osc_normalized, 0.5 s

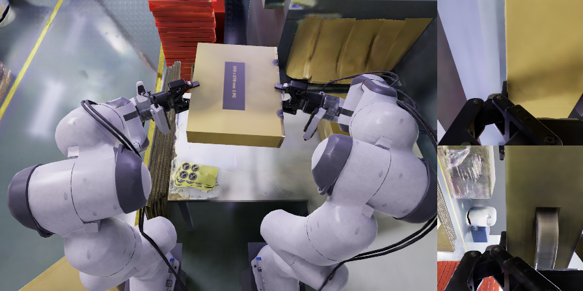R 523 -210 384, 34 94 -1, 0 1 100, 77. L 534 61 384, 38 -93 2, 0 -2 -100, 72. Camera -101 16 1100, 50 -3 -87, -2 -100 2

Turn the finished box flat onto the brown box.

[-0.003, -0.107, 0.006, 0.000, -0.003, 0.003, -1.00, 0.001, 0.002, 0.000, -0.004, 0.005, 0.000, 0.27]
